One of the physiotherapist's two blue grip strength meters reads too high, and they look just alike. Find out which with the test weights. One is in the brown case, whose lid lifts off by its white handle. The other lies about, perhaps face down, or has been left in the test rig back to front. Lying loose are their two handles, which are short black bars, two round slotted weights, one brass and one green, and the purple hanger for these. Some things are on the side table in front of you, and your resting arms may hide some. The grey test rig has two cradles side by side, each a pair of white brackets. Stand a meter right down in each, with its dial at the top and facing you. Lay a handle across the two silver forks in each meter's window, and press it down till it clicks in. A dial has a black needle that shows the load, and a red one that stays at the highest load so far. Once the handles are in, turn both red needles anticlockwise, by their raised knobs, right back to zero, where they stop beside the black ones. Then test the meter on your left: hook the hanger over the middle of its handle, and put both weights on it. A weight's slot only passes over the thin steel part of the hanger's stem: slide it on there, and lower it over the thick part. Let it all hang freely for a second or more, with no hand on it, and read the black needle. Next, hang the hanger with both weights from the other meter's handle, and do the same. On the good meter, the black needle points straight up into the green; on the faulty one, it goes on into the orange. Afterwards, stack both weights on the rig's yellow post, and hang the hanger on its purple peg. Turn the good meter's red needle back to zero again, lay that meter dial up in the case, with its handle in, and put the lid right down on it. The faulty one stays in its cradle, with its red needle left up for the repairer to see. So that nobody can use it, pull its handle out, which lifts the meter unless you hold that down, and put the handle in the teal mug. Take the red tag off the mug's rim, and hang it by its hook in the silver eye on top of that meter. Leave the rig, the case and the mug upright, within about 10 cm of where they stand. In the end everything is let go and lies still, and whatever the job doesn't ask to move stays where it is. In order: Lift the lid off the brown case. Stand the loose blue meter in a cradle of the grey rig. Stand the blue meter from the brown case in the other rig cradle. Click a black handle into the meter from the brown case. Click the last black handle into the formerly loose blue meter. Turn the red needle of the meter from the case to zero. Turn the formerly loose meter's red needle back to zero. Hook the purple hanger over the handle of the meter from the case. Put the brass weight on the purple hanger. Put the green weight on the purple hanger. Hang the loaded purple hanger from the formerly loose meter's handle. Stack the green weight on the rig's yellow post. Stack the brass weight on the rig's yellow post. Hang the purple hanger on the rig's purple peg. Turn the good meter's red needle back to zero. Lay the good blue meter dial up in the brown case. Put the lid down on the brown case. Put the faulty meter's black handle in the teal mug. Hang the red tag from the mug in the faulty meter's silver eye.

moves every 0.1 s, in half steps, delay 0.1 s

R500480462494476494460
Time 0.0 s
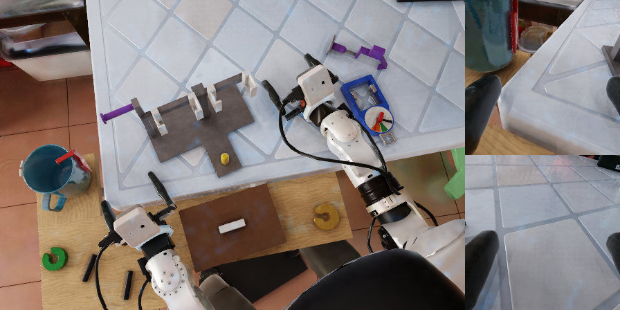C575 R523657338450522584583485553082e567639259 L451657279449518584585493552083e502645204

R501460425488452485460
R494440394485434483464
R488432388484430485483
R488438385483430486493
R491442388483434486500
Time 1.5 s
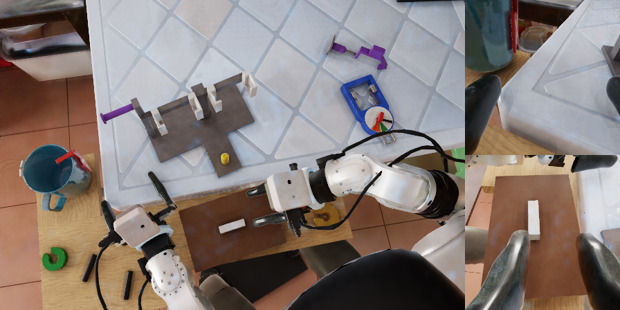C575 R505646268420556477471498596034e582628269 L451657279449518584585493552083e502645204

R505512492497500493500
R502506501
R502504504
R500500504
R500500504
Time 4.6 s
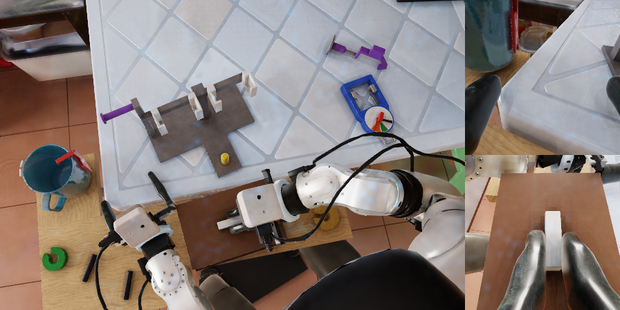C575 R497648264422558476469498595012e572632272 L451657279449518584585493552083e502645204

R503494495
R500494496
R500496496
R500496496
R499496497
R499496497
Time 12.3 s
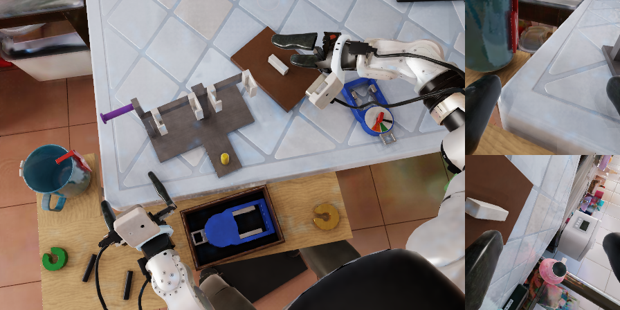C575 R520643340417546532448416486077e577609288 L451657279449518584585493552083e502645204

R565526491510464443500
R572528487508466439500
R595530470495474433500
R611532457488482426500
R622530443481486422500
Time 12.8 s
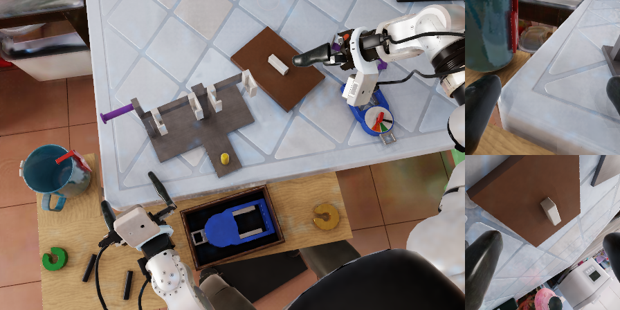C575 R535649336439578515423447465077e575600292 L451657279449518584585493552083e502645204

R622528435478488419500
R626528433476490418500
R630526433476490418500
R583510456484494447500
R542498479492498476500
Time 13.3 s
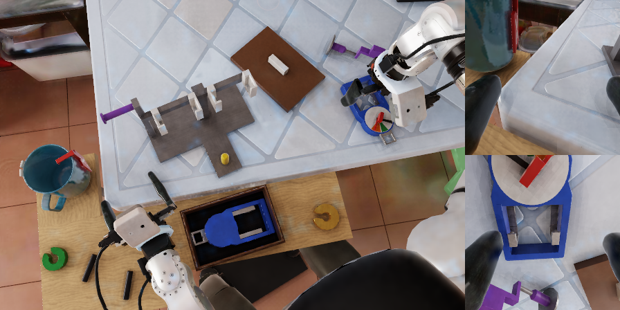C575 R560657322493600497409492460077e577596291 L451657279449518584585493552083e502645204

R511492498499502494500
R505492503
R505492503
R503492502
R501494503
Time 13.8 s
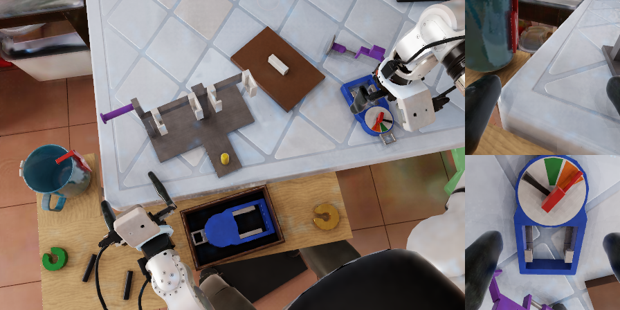C575 R563657321499600495409497460077e577596291 L451657279449518584585493552083e502645204

R501494503
R500496504
hold
hold
hold
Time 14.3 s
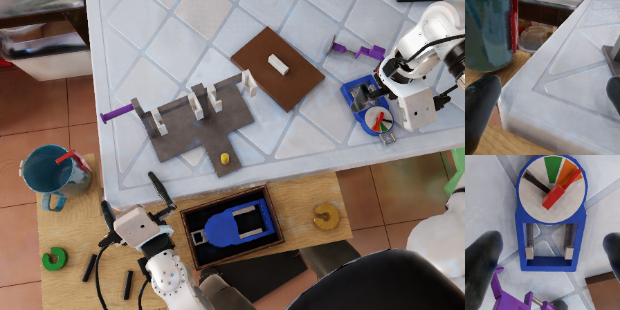C575 R563656321499600495408497460077e577596291 L451657279449518584585493552083e502645204

hold
hold
R498512503500502500500
R496522507
R497532508
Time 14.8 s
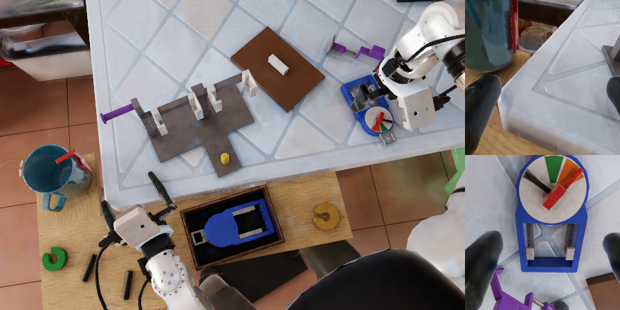C575 R563657321499600495408497461077e577596291 L451657279449518584585493552083e502645204

R502536504
R504532500
R506528499
R506518499
R506512499e499492502
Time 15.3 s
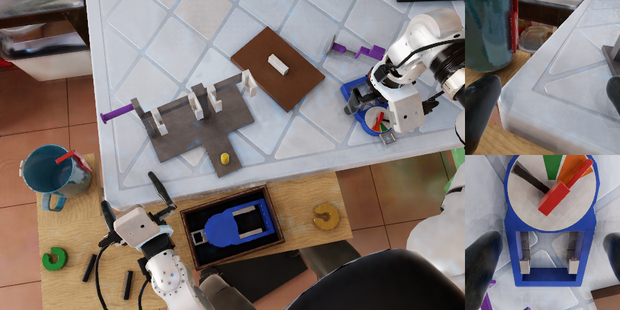C575 R562663322498600496408497461077e575599292 L451657279449518584585493552083e502645204

R504508498499502497460e499490502
R502506494498502499460
R504506493498502499460
R502506494497500501460
R503504495498500499460
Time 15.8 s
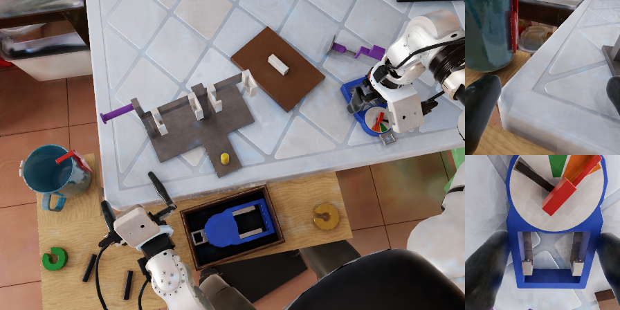C575 R562663323499600497408498462064e575598292 L451657279449518584585493552083e502645204

R505504496498500499460
R502488494
R503470495
R500454496
R498444503
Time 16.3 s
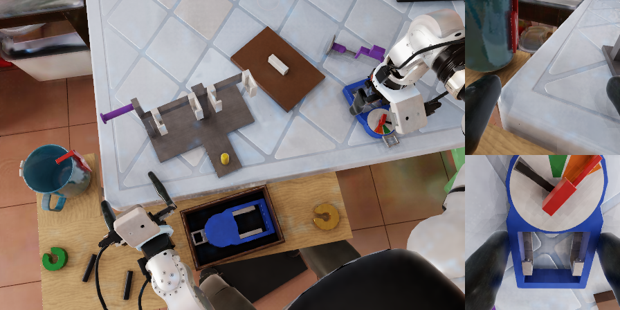C575 R563662321500600495408498462064e576597292 L451657279449518584585493552083e502645204

R492460505
R495478504
R494490506
R494490506
R495490508
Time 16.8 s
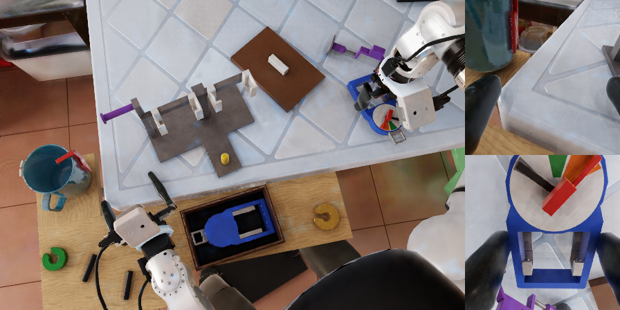C575 R563657321500600494408498462064e576594292 L451657279449518584585493552083e502645204

R495490508
R497492505
R501496503
hold
hold
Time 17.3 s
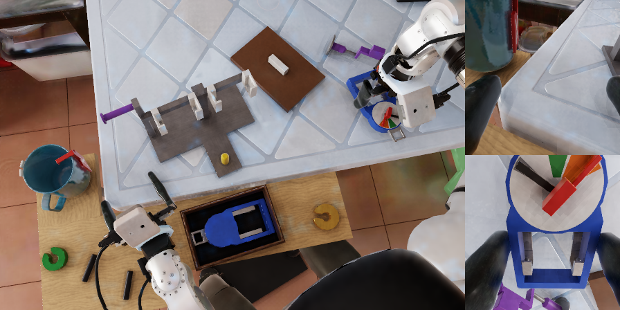C575 R563655322499600495408497462064e577594291 L451657279449518584585493552083e502645204

hold
R468480491500522514490
R435460482500544531490
R400444472498560548490
R390442468497562553490
R392442465494564551490
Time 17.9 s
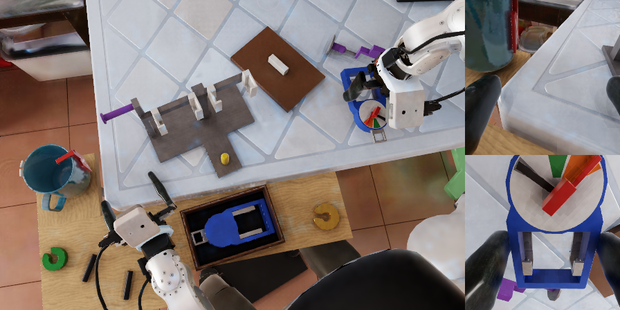C575 R554648320483599500403484485064e581590288 L451657279449518584585493552083e502645204

R396444467495564549490
R394442468494564551490
R399444469495564549490
R400442472497564550490
R401442473498566548490
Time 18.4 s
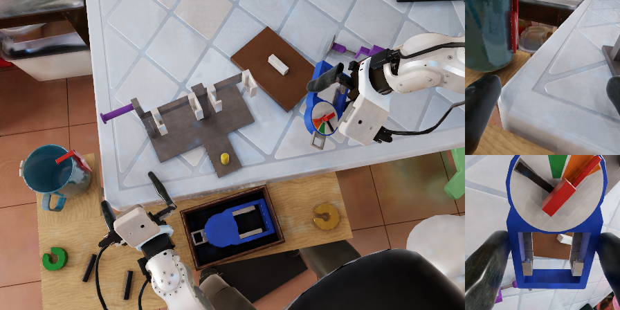C575 R533635313453587514417451528064e587581281 L451657279449518584585493552083e502645204

R406440476498566548490
R411442476497566546490
R421446476494564543490
R431450478492562542490
R455466481485556542490
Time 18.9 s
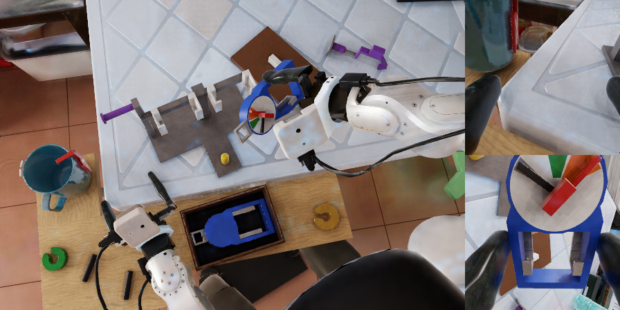C575 R511621307435566538462429559064e583583285 L451657279449518584585493552083e502645204

R466476479480546546490
R472478477476538553490
R465472473475532562490
R462470474473532565490
R455472467470528569490
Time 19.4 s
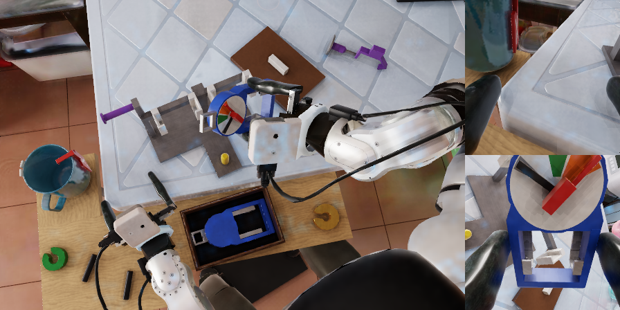C575 R502616301427547550510435575064e570597294 L451657279449518584585493552083e502645204

R458474466471528567490
R460478465471528567490
R466478476475530565490
R471478486476532563490
R492490523485538550490
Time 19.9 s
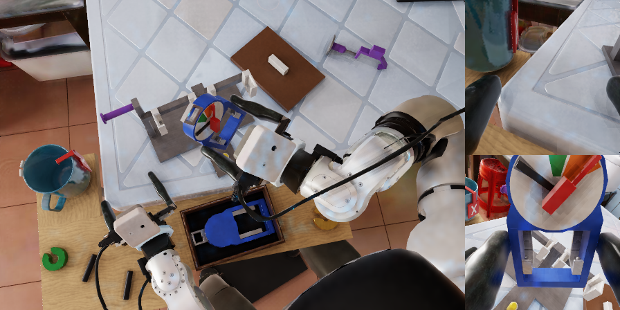C575 R493612294421521558551469580064e562613293 L451657279449518584585493552083e502645204

R507500549490542541490
R521510579494548532490e511554460
R523510583495546530490e509548460
R529510592497550527490
R530508595499550528490
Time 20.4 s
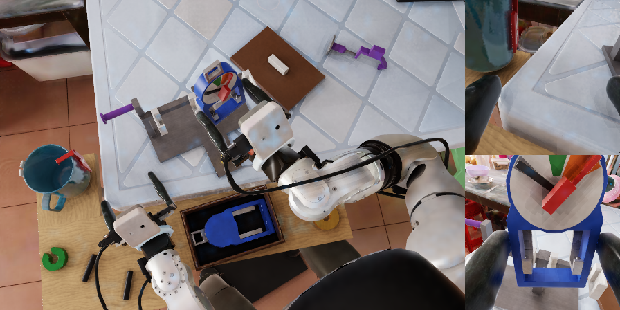C575 R495615307441509580580492560064e561625285 L451657279449518584585493552083e502645204

R517504558499532521490
R510498525500514512490
R502492501501502506490
R498492496
R499494494
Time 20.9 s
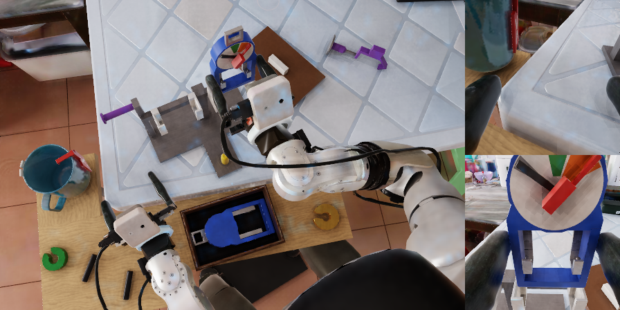C575 R498617317456506590590499544064e560628283 L451657279449518584585493552083e502645204

R499494494
R498494496
R498494496
hold
hold
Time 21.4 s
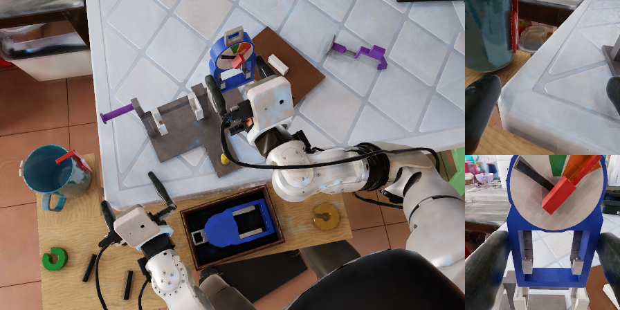C575 R498616316456505590590500544064e560628282 L451657279449518584585493552083e502645204

hold
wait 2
R502508501501500503490
R503516499
R503526499
R498532499
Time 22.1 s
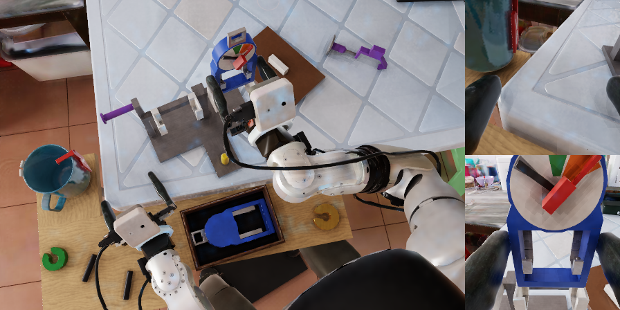C575 R499617316456504590590502544064e561629281 L451657279449518584585493552083e502645204

R498538499
R497542498e510520473
R499538497e509518475
R499530497
R498518499
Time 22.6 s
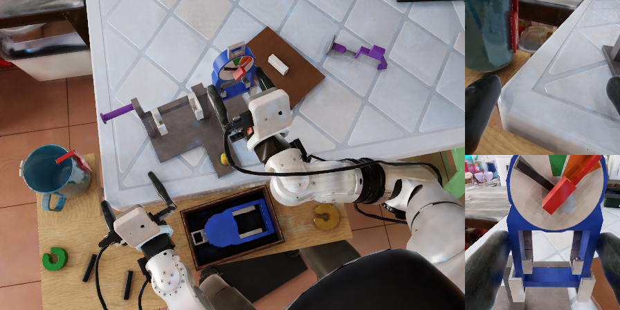C575 R498624316456504590590502544064e563632277 L451657279449518584585493552083e502645204

R498514499
R501512498
R501510498
R499508497
R499506497
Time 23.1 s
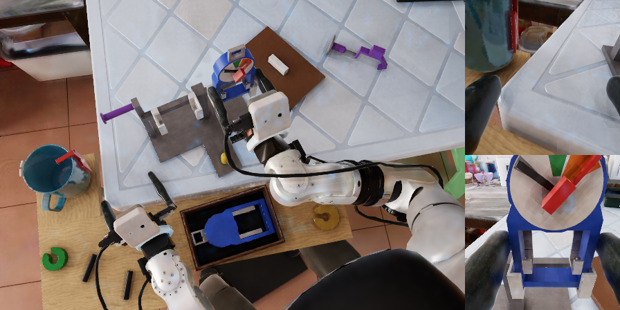C575 R498625316456503590590502544064e563632276 L451657279449518584585493552083e502645204

R499506497
R499506497
R499504497
R501504498
R501504498
hold
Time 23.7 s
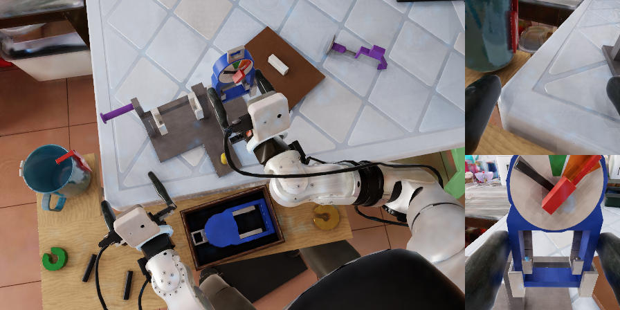C575 R498626316456504590590502544064e563632276 L451657279449518584585493552083e502645204

hold
hold
R500502500500500500515
R500500500500500500515
R500500500502500501513
hold
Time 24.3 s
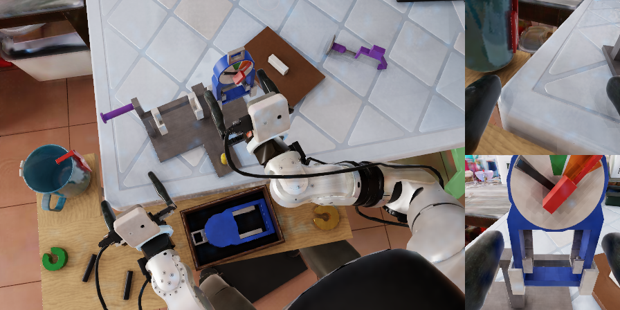C575 R498626316456504590590502544076e563633276 L451657279449518584585493552083e502645204

hold
hold
hold
R517498466
R535498430
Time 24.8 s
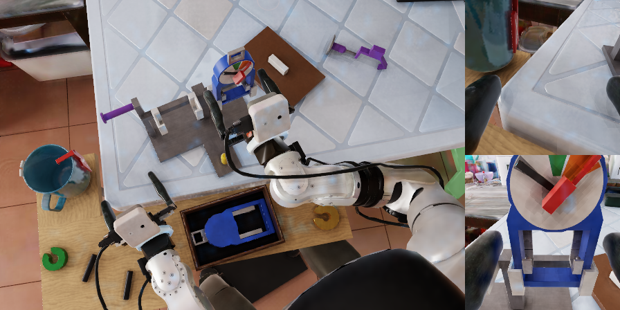C575 R499626315456503590590502544077e565632276 L451657279449518584585493552083e502645204

R525514409495472485500
R503530409491446473500
R487548409488428464487
R481558403483424463487
R485560405481424462491
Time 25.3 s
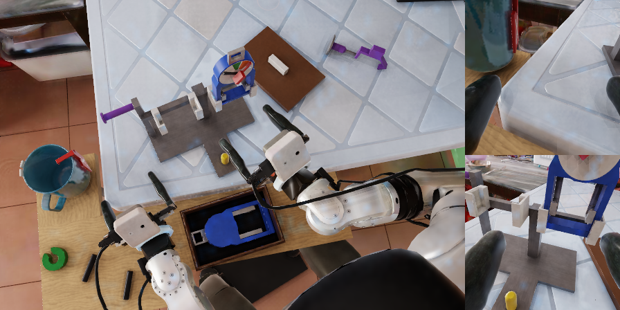C575 R502632299434515573573489568069e576628275 L451657279449518584585493552083e502645204

R489562405483424460500
R490560404483424460500
R492560405483426460500
R495562404482426458500
R498566406483426456500
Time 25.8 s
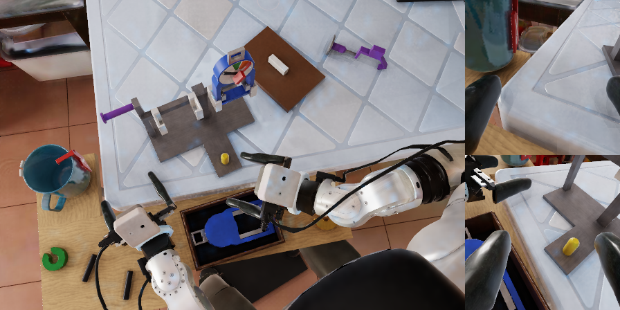C575 R499643280413543525520483597064e580618282 L451657279449518584585493552083e502645204

R505572411484428454500
R506572412484428454500
R510552440488454466500
R513532475494480480500
R512514493496498491500
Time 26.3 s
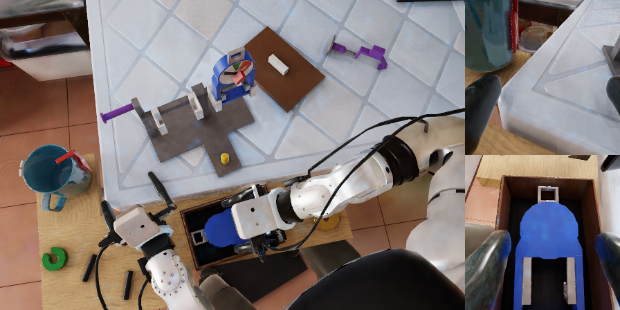C575 R497655263426565481468492595064e570616289 L451657279449518584585493552083e502645204

R504504498
hold
hold
hold
hold
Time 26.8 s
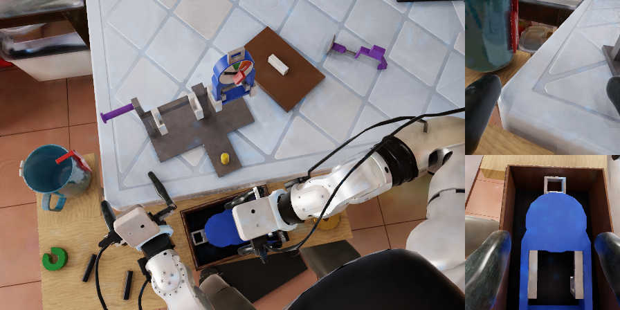C575 R499656262428567479468495594064e570616289 L451657279449518584585493552083e502645204

hold
hold
R479518499498502496500
R462536497494502494500
R463538498495502492500
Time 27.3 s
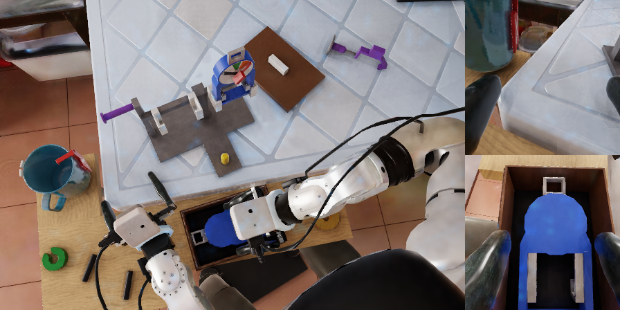C575 R496657262429567479468496595064e568617289 L451657279449518584585493552083e502645204

R482532505498502492500
R493518503
R497510501
R500506500501498498460
R502504501503498499460
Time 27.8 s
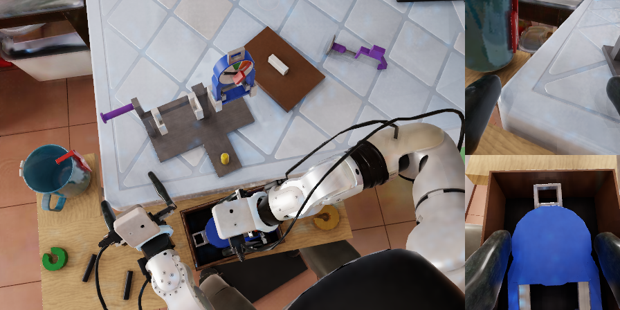C575 R492661262431568478469500595063e563621288 L451657279449518584585493552083e502645204

R502504501503498499460
R502504501501500498460
R503504499501500498460
R503490499
R503474499
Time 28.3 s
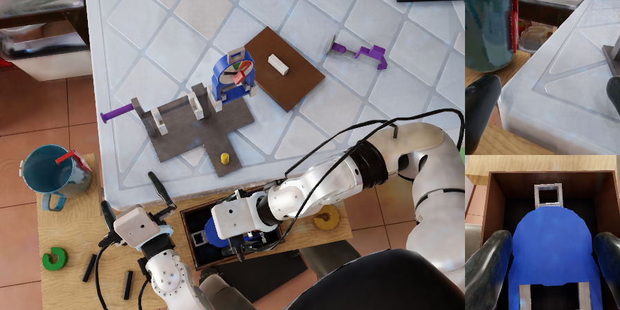C575 R492661262431568478469499595062e562621288 L451657279449518584585493552083e502645204

R503460499
R500448500499500502460
R497440498498500503460
R497434498498500503460
R497452498
